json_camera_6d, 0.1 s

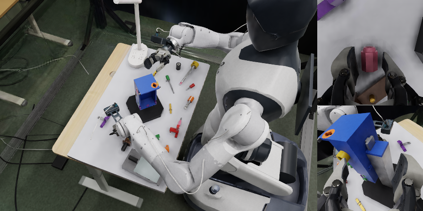R -35 -175 1296, -60 73 -32, -74 -36 57, 70. L -188 111 1384, -28 10 96, 85 -45 29, 38. Camera 1244, 0 -54 -84
{"right": {"position": [-0.035, -0.175, 1.296], "rotation": [-0.305, -0.578, -0.757, -0.738, -0.360, 0.571], "gripper": 0.070}, "left": {"position": [-0.188, 0.111, 1.384], "rotation": [-0.458, -0.888, -0.037, 0.845, -0.448, 0.292], "gripper": 0.038}}

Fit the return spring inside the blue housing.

{"right": {"position": [-0.021, -0.176, 1.296], "rotation": [-0.325, -0.553, -0.767, -0.772, -0.314, 0.553], "gripper": 0.054}, "left": {"position": [-0.186, 0.111, 1.378], "rotation": [-0.457, -0.889, -0.038, 0.845, -0.447, 0.292], "gripper": 0.039}}
